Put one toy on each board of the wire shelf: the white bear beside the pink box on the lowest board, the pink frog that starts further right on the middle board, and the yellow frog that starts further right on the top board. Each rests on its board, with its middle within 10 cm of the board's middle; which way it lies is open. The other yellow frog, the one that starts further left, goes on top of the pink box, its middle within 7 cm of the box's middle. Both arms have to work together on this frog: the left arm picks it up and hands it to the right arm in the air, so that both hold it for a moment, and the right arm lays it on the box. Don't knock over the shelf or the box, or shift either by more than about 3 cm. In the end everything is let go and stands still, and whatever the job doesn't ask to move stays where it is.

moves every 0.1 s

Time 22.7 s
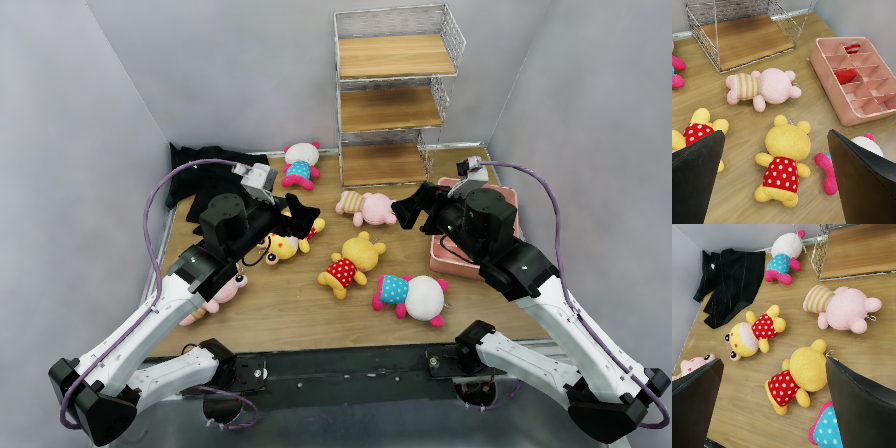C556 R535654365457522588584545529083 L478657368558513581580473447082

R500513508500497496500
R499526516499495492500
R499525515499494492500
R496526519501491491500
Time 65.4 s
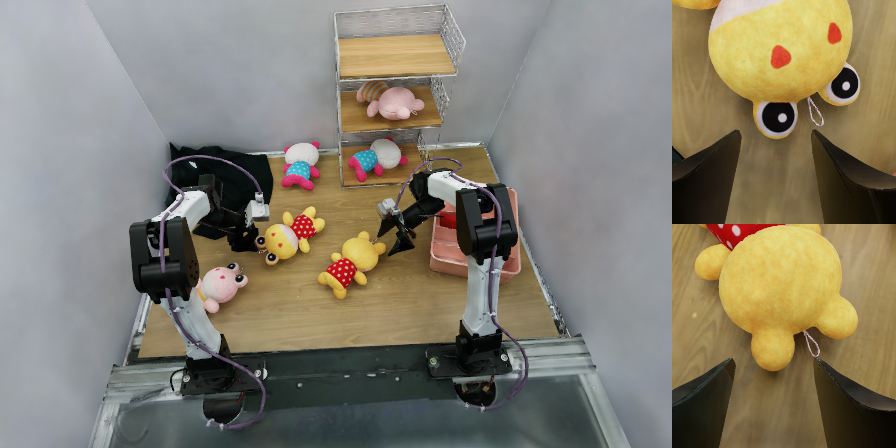C556 R527726380422554468462500593063 L437726387565575512519500402055

R479519493 L521525505
R483511495 L513517504
R489505498 L506510503
R494501499 L501505502
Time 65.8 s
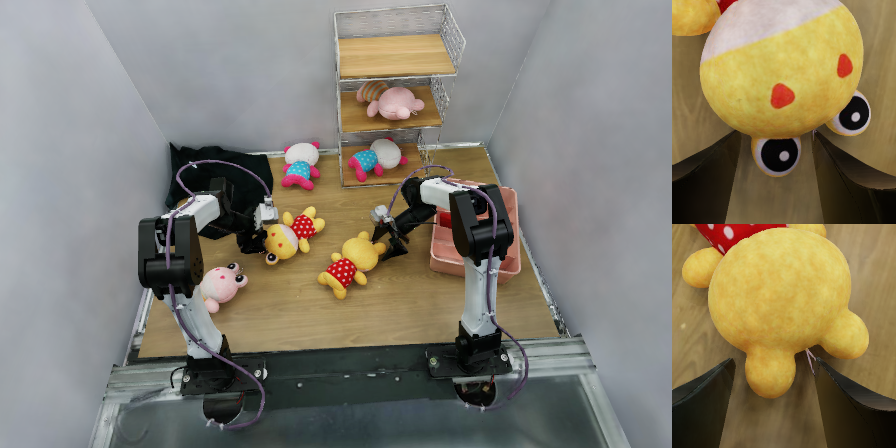C556 R523730379423555468462500592063 L441730389565575513519501402055

R495500497 L500505500
R496499496 L501505498
R496498497 L500505497
R497497498500500502460 L500505497498499501460
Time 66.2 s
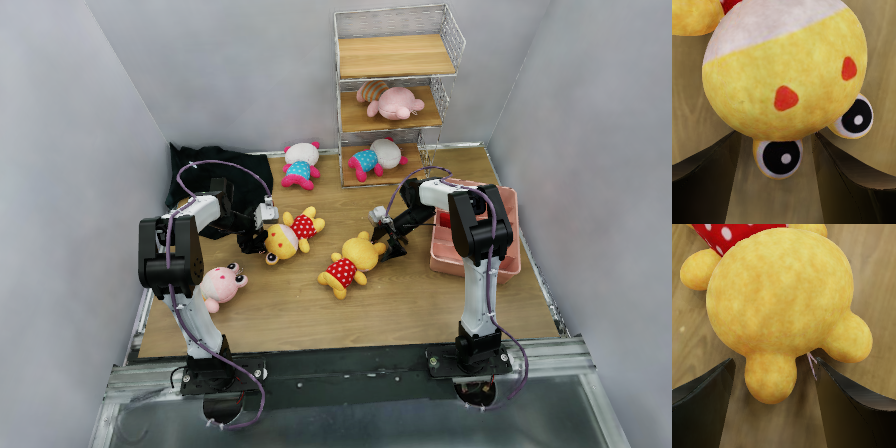C556 R522730378423555468462501593057 L442731389565575514520500402050

R498497499500500502460 L500503498499499501460
R499497499500500502460 L499502500500500501460
R499496500500500501468 L499501500500500501468
R499496500500500501469 L499501500500500501469
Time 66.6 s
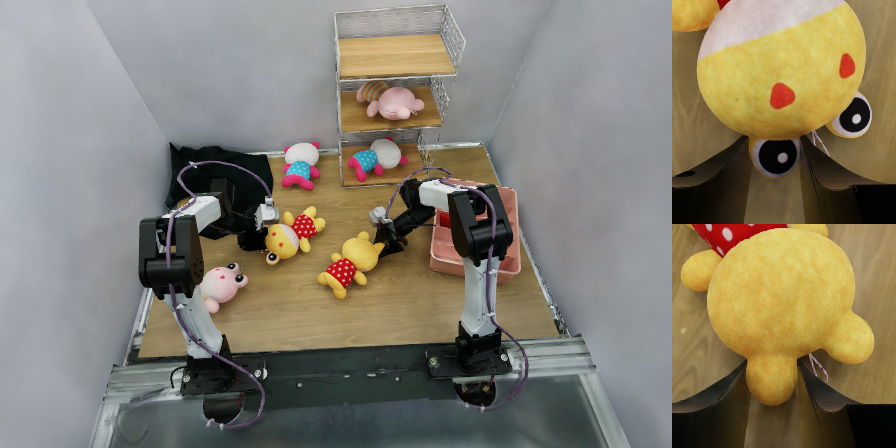C556 R522731378422554468462501593032 L442731389565575514521500402032

R499496500500500501469 L499501500500500501469
R499496500
R500488502501501501490 L499486500
R501480504501502501490 L499472500
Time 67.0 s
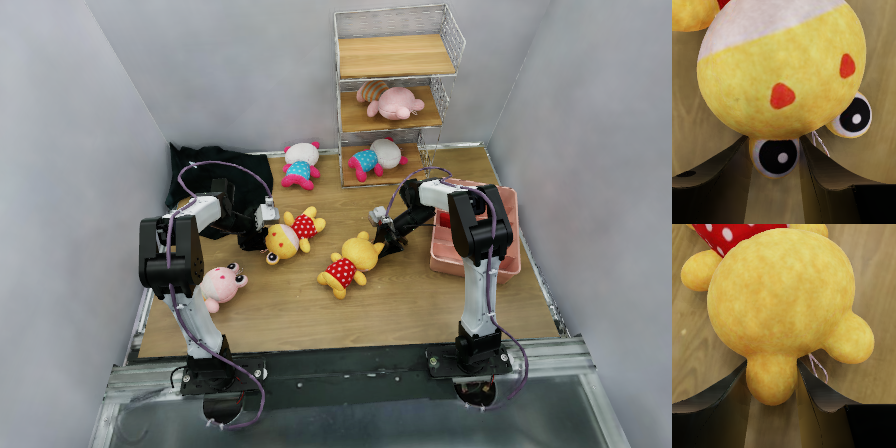C556 R522730378422554468462501593031 L442731388564575513521500402032

R503467509502505502490 L499448500
R505455514503509503490 L500426501
R506455517504510503490 L501433501
R506461516504510503490 L502449496502500498490
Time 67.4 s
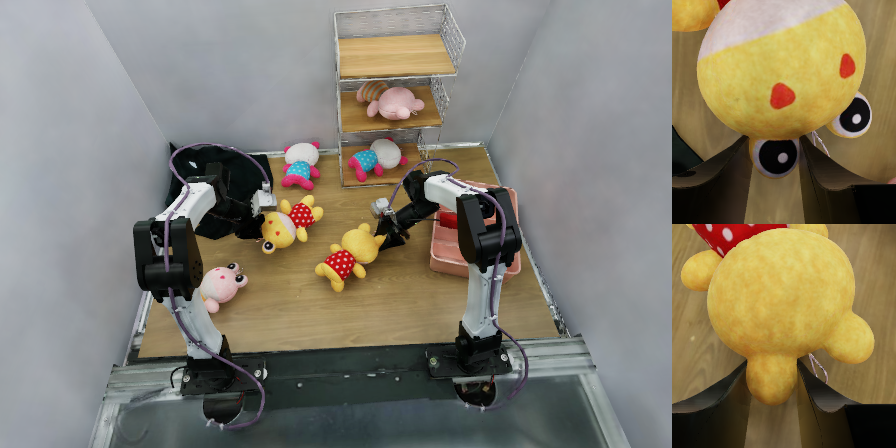C556 R522720380420553473467498594031 L441718391563577514521501402031

R507472514502508502490 L502472491
R506481512501507501490 L503484491
R505484512501506501490 L503485496
R504483511502505501490 L503485499502500498490
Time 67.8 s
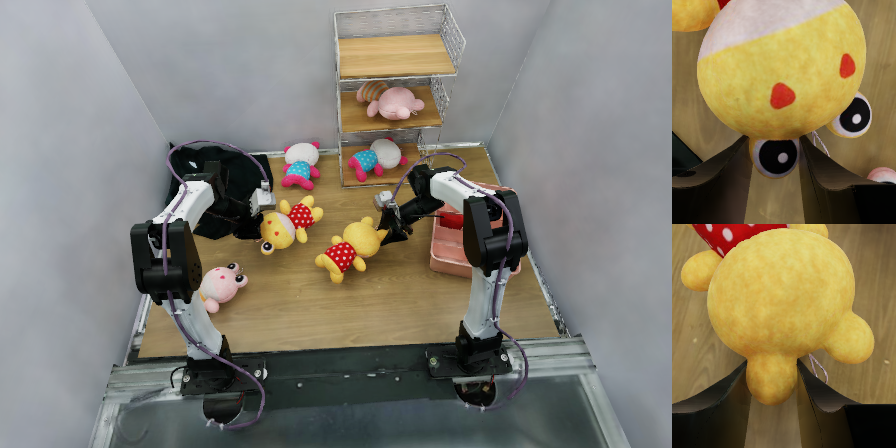C556 R523716381418552477472498596031 L441716388563577512521498402031

R504481512503505502490 L503485501503500498490
R504481513504505502490 L502485503504500498490
R504482513504505502490 L502487503504501498490
R503485512504504502490 L502492502502501498490
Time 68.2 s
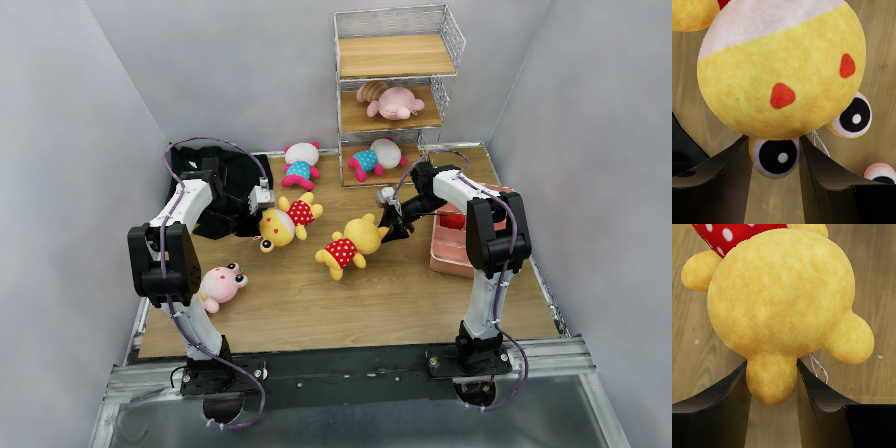C556 R524714382417552479475498597031 L441713389563577514521500402031

R502488511504503501490 L502498501
R502490511504502501490 L502501500
R502490511504502501490 L502502500
R502490511504502501490 L502502500
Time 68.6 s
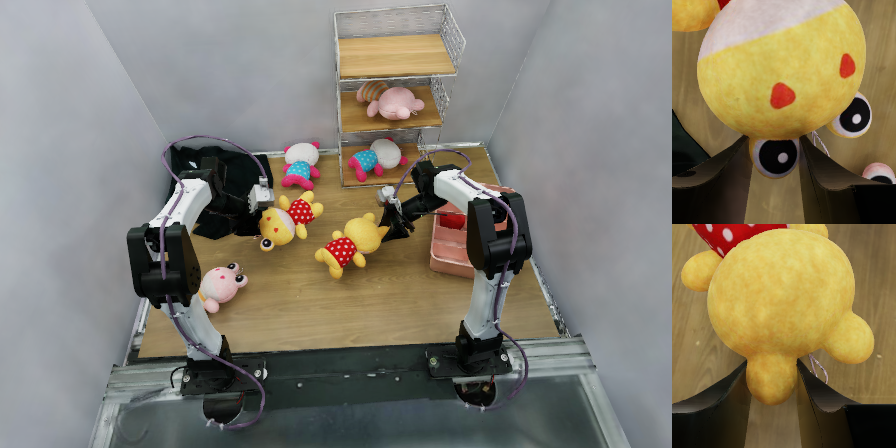C556 R524713382417552480475498597031 L441712389564576514521500402031

R502491511504502501490 L501503501
R502492510504502501490 L500503501
R501494507503501501490 L500503501
R500497504 L499504501
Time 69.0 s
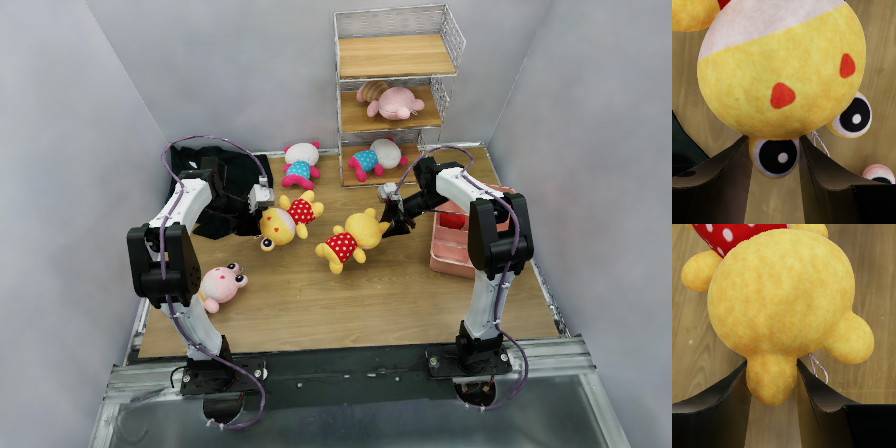C556 R524711384416551483477495597031 L442712389564575514521500402031

R500499502 L499504501
L499504501
L500503500
L500502500
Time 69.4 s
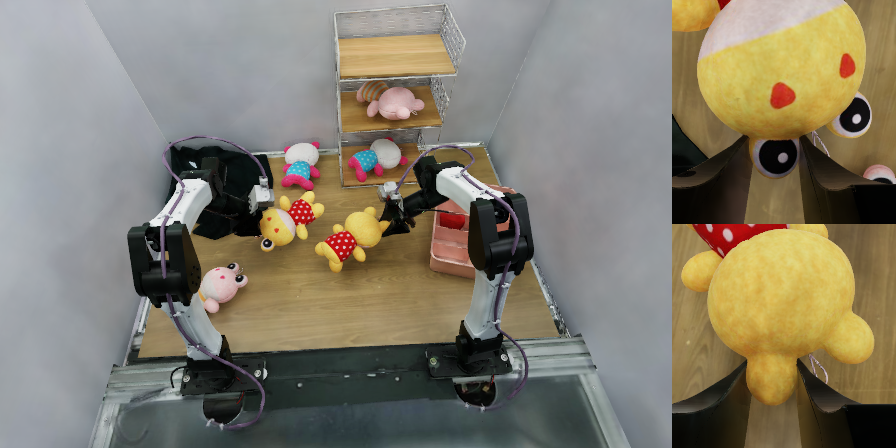C556 R524711385416551483477495597031 L442712389564575513520500402031

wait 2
R504487504502504501490
R508473509504509502490
R509470510505509502490
R510464511505511503490
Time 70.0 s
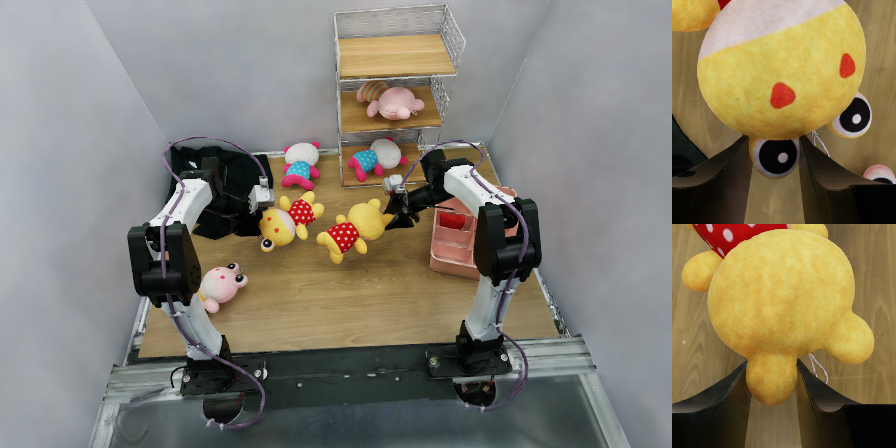C556 R527703387414550491484489598031 L442712389564575513520500402031

R510465511504512503490
R512464514503514503490
R509471512503512503490
R510468513503512503490 L509498499500498500490
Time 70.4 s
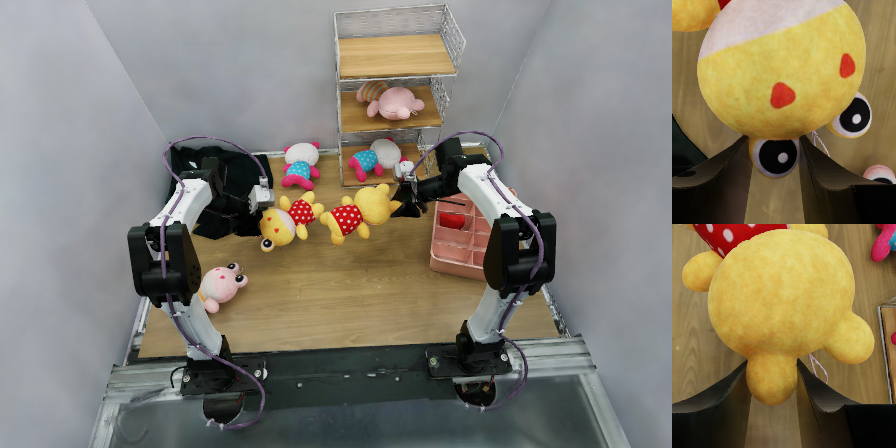C556 R530693390412548504496484599031 L442712389564575513520500402031

R510467515504513503490 L518495499500497501490
R513462518504514503490 L526492498499496501490
R511468516504512503490 L522492498500496501490
R511465518505512502490 L523489498500493502490
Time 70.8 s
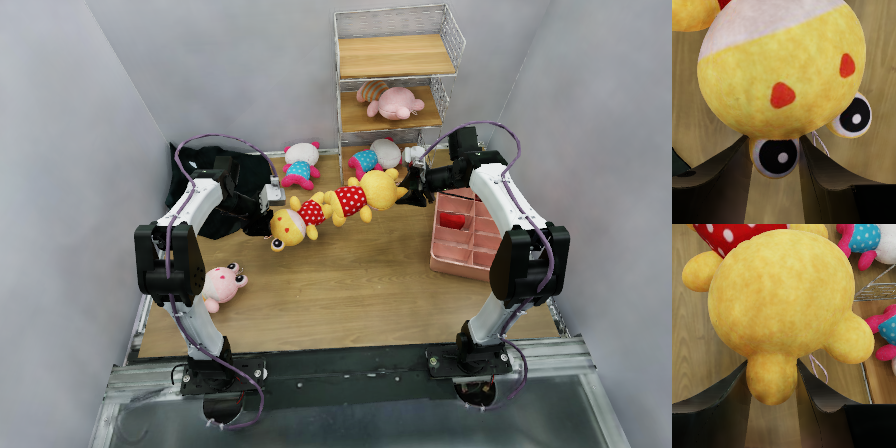C556 R534682393412544516508481598031 L450712388565575511520497402031

R512466518505513502490 L524485499501491502490
R515461521505516503490 L531482498502490503490
R514468519505514502490 L525484498503491503490
R515466521506515501490 L525484498503490503490
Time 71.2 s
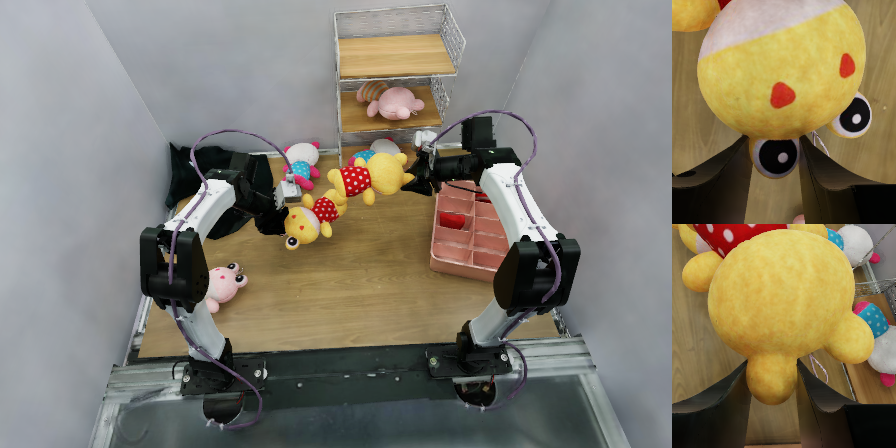C556 R536672396412539527520478596031 L460709387565575512523496403031

R516465524506516501490 L524485499502488503490
R519462528506518501490 L529484500503487503490
R518469525505516500490 L523486500503489502490
R518466525506517501490 L525484502505488502490
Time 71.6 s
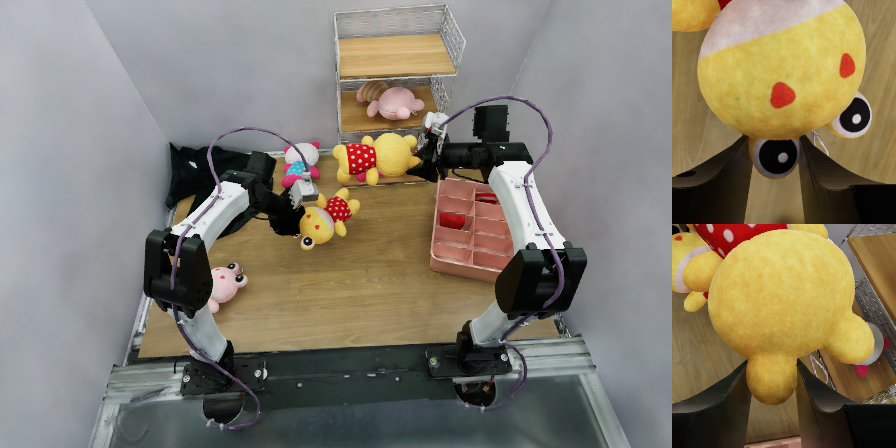C556 R539662401414535538531476592031 L470707385563576514528494404031

R518465526506518501490 L524483504505487502490
R521460529506520502490 L530481504506486502490
R519465526507518501490 L525482504506488501490
R519463527507518502490 L527478506507487500490
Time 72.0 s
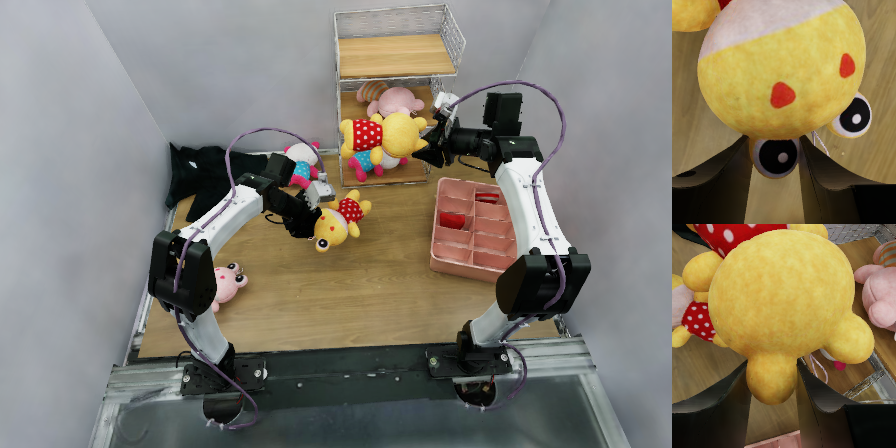C556 R542652405418530549542475587031 L479706382561578515534492406031

R519464528507519503490 L527475510509485499490
R521457532507521504490 L533472511510484499490
R519465530507518503490 L529472512510487499490
R519466534507519503490 L530472511510486498490
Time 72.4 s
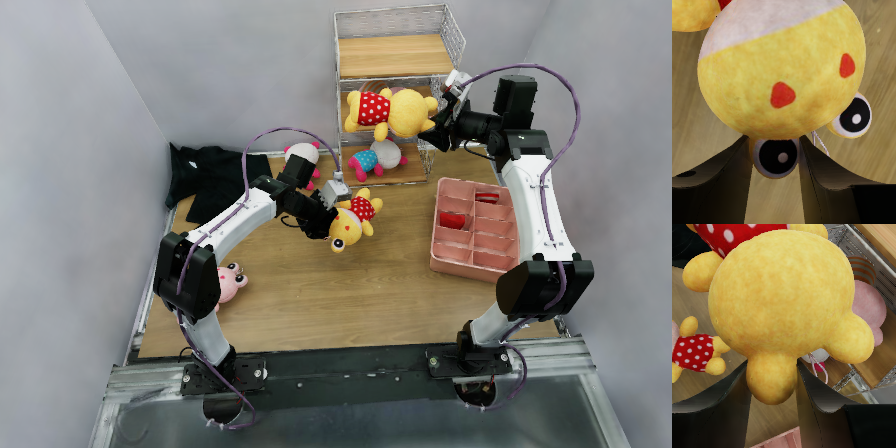C556 R545640408423523559553473580031 L489703380559578520540493409031

R519470539506520504490 L530474513510484497490
R520466545505522505490 L534477511509483497490
R518473540505519504490 L529479511509485498490
R516476545505520504490 L530480512509486497490
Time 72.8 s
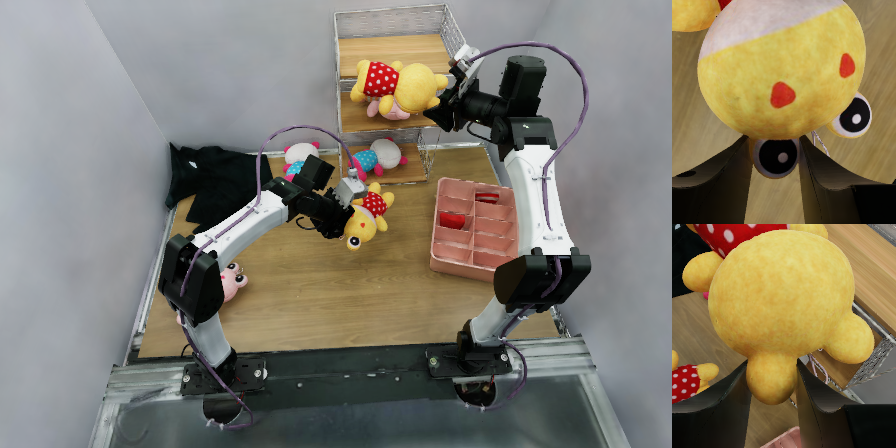C556 R548630415429518569563473572031 L498699379557578526547495412031

R513479549505521504490 L527483514508485497490
R511476557505522505490 L530484512508484497490
R508483548505519504490 L524485512508486497490
R505490550505519503490 L516485514508489496490
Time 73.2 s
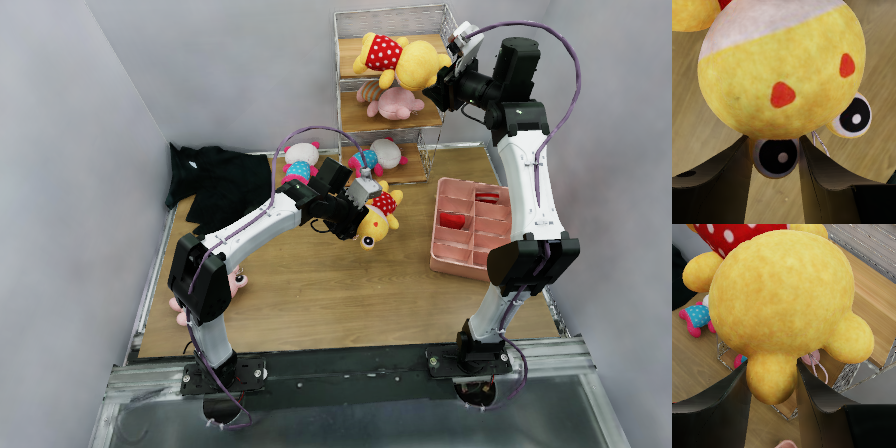C556 R548625426437514576572474564031 L506698377555578530552496415031

R504495551504520503490 L506486518508490497490
R501492556506520502490 L503486520508491497490
R503495549505518502490 L503486520508492497490
R505502542504517502490 L503487519508493497490
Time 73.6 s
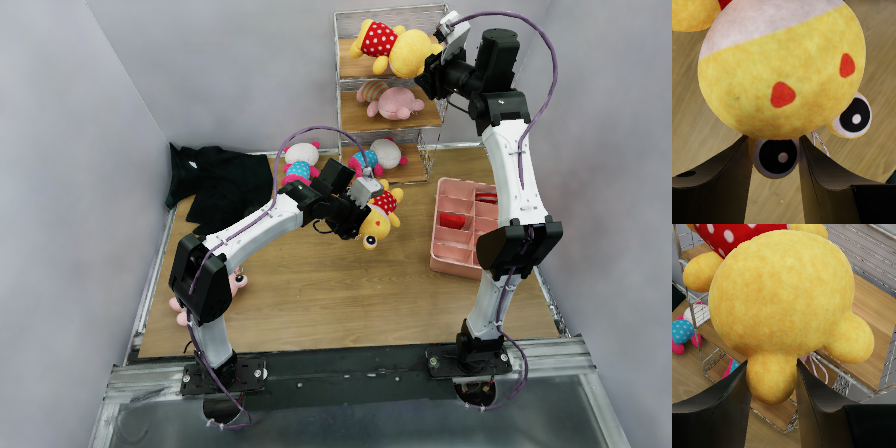C556 R545625437444513582578475557031 L507697378554577533555497417031

R507503535504516502490 L503488517507494497490
R506502532505515502490 L502492513506496498490
R504499531507513502490 L501495508504498499490
R504497528507512502490 L500497504
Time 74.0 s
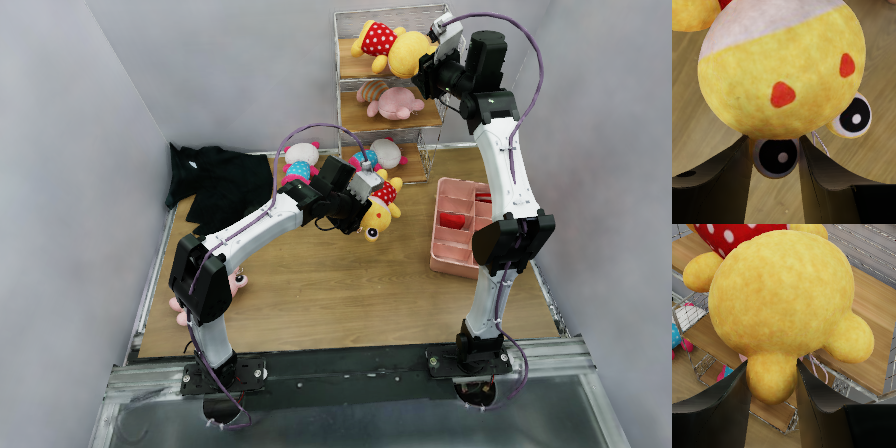C556 R545628442450514585582476552031 L507695382554574540559501419031

R505497525507511501490
R505499523507510501490
R504501522507509501490
R504505522506509501490
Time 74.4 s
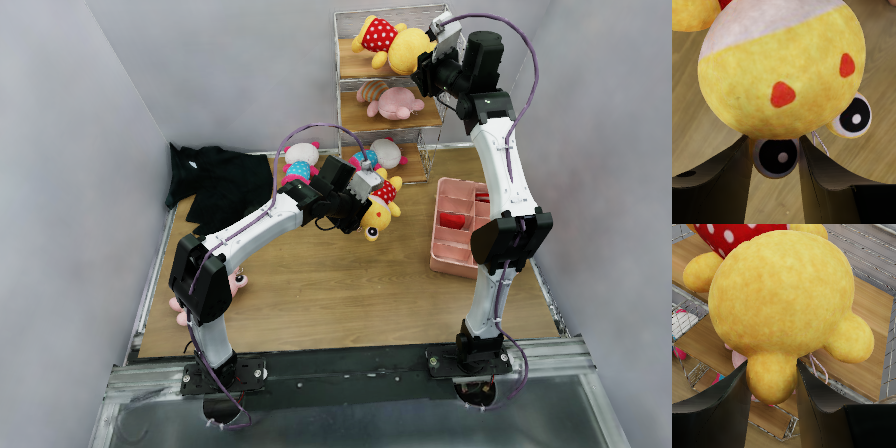C556 R545628444452512587583475550031 L507695382554574541559501419031

R504509521504509501490
R504505519504508501490
R504503517504508501490
R504503516504508501490
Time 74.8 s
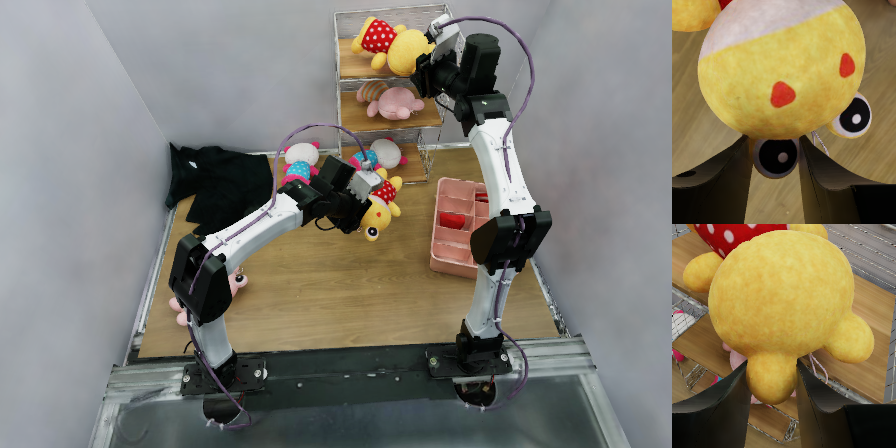C556 R545629445452511587583475549031 L507695382554574541559501419031

R504503516504508501490
R504503515504508501490
R504503514503508500529
R504502513503507500529
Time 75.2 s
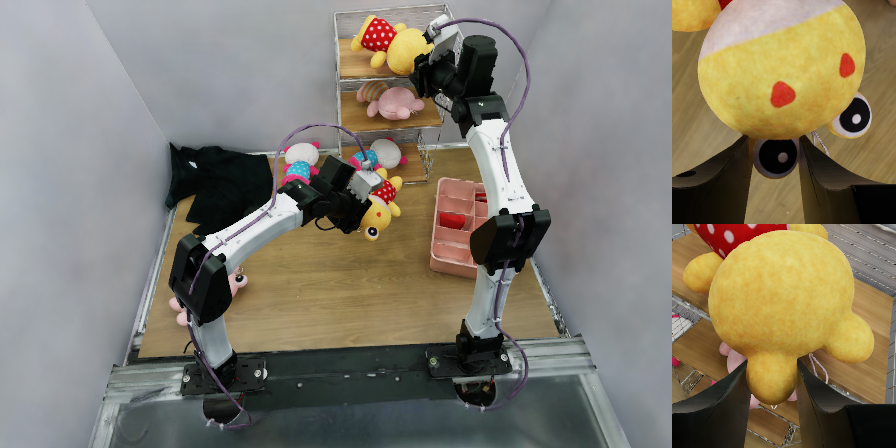C556 R544629446454509588585474547044 L507695382554574541559501419031

R505502510502506500527
R506504509501505500500
R505507506499503500500
R503506503
